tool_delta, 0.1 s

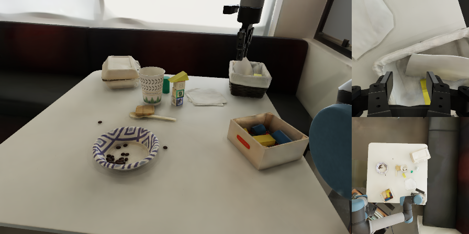R 247 206 785, 0 100 1, 49 -1 87, 41. Camera 355, 2 52 85, 100 -3 0

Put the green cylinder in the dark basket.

R561472507501500520501
